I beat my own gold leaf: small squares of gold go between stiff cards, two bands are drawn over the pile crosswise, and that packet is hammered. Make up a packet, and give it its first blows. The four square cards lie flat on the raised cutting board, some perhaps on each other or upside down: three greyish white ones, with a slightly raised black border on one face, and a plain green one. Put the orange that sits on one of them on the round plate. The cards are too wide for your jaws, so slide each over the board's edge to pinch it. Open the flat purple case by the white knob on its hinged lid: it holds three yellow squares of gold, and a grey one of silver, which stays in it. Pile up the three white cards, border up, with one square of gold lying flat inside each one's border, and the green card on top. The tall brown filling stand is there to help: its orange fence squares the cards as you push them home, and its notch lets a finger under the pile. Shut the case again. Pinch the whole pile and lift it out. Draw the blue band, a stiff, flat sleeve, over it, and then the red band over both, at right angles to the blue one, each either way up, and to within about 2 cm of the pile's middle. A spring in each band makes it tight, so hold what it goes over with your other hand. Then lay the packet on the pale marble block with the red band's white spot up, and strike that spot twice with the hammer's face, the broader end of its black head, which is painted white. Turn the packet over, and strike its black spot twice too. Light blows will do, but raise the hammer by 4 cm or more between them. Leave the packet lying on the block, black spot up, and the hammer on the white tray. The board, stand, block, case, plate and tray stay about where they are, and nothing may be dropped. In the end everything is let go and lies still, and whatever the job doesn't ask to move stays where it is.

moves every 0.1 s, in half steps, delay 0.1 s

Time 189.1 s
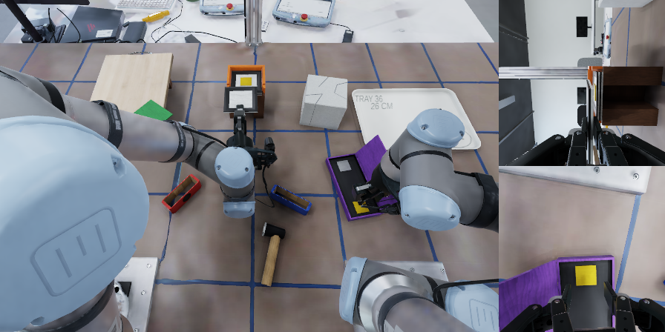C560 R580665318500600500401500483044 L495645384501500600500600500006

L514502500
L506500500
hold
hold
hold
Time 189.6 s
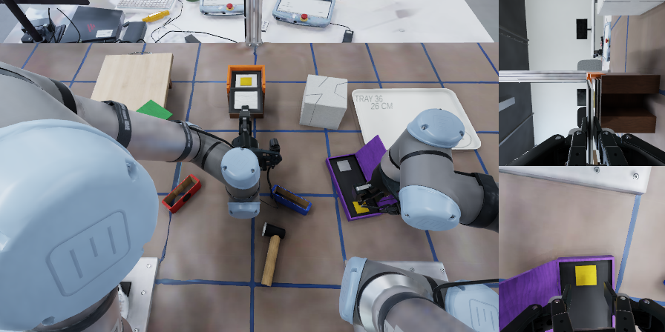C560 R580665318500600500401500483044 L498645384502500600500600500006

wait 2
L498504504
L498508508
L497512516
L499514524
L501510532
L501508536
L501506540
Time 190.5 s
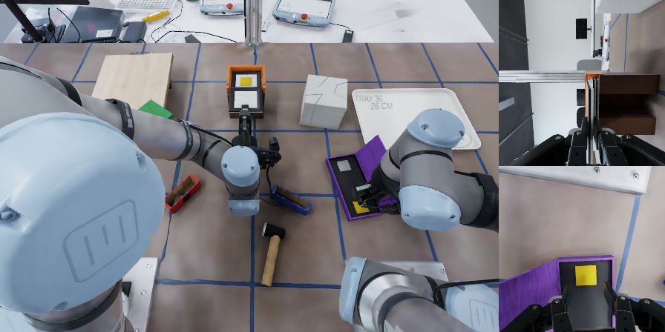C560 R580665318500600500401500483044 L497647386502500600500600500006

L501506540
L501504542
L501504542
L501504542
L501504542
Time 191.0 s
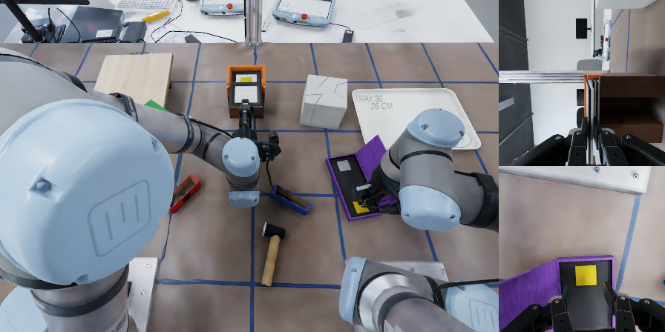C560 R580665318500600500401500483044 L498647392502500600500600500006

L501504542
L501504542
L501504540
L501504538
L501506532
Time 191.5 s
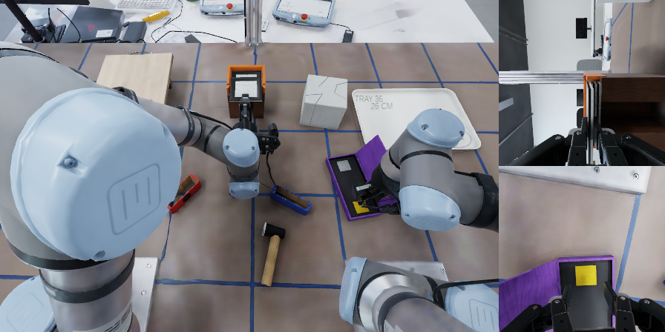C560 R580665318500600500401500483044 L498648398502500600500600500006

L501506526
L499506518
L500504514
L500504508
L500504506
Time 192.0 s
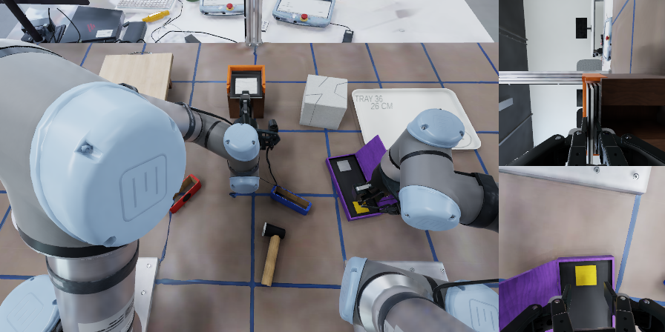C560 R580665318500600500401500483044 L498648402502500600500600500006

L500502504498500500518
L500502502498500500518
L500502502498500500518
L500502500500500500518
L500500500500500500511
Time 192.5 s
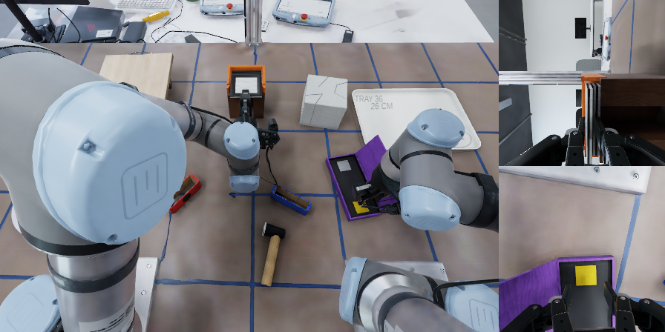C560 R580665318500600500401500483044 L498649402502501600500600499018

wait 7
L500500496
L500500494
L498500486
L499498478
L499496472
L501494470
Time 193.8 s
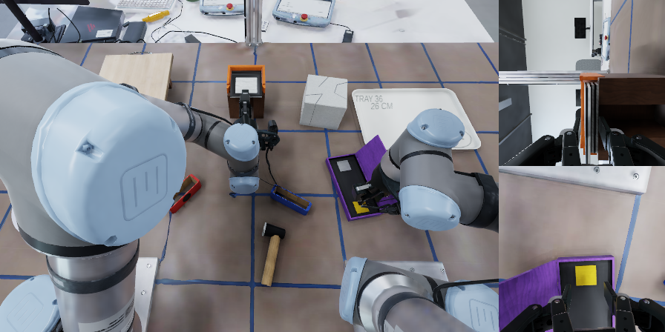C560 R580665318500600500401500483044 L498649401502501600500600499024

L501496472
L501496478
L501492484
L500486490
L500478496
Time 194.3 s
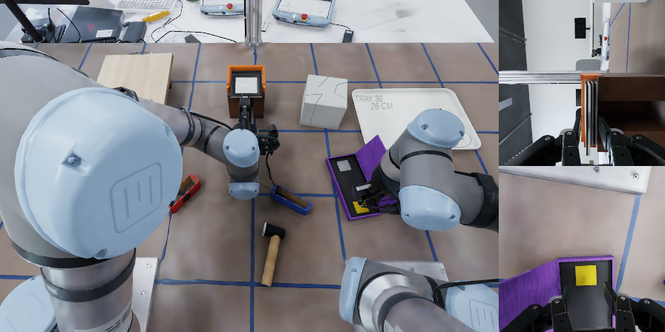C560 R580665318500600500401500483044 L497649397502501600500600499024

L502474500
L502478508
L501482518
L503486526
L501490532
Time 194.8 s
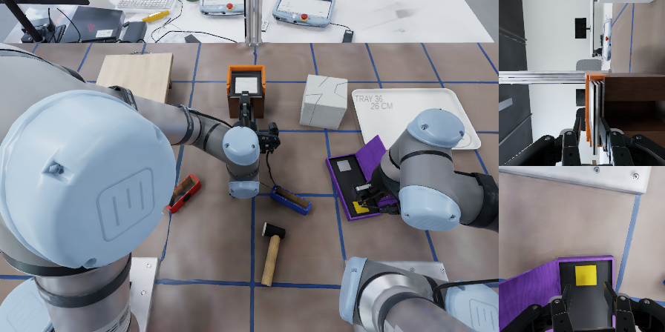C560 R580665318500600500401500483044 L498646397502501600500600499024

L501494532
L501498530
L501502526
L501502522
L499502516
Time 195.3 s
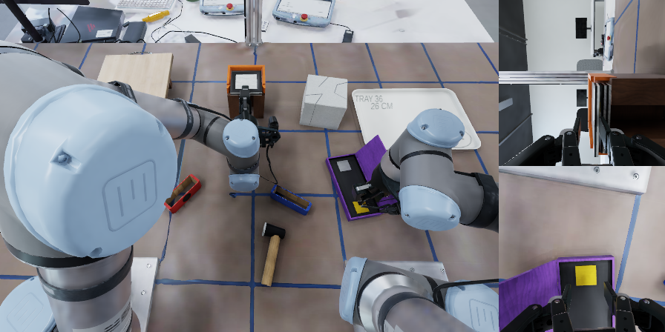C560 R580665318500600500401500483044 L498645402502500600500600500024

L500502512
L500502508
L500502506
L500498500
L500496494
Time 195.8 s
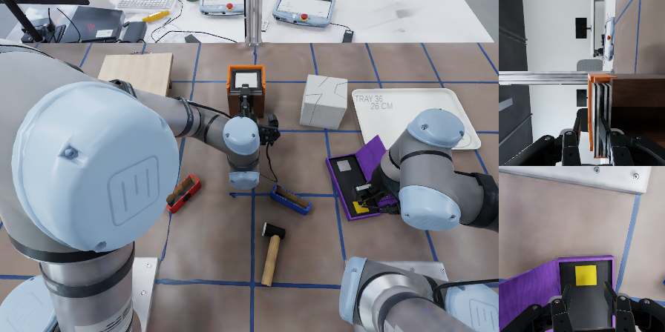C560 R580665318500600500401500483044 L498645403502500600500600500024

L500488488500500500538
L501480484500500500538
L501470482500500500538
L501464482500500500538
L501462484500500500528
